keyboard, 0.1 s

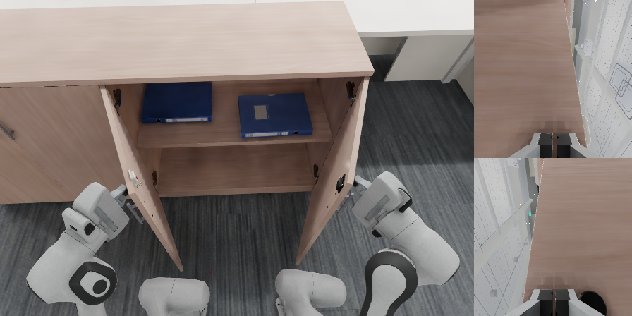R 321 704 388, -56 0 83, 0 100 0, 2. L -298 705 361, 48 1 88, 0 -100 1, 3. Camera 1542, 0 83 55, 100 0 0

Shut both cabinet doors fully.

R> a16 w6 L> d16 w8
